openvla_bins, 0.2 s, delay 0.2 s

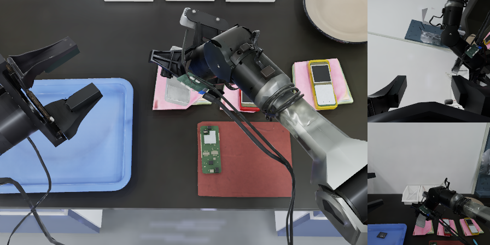R -5 -94 778, -33 4 94, -92 -22 -31, 48. L -131 -61 495, 76 -59 25, 14 53 83, 71. Camera 854, -1 -38 -93

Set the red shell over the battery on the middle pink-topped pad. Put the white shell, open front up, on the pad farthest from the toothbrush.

125 125 145 134 142 119 10 128 128 128 128 128 128 219
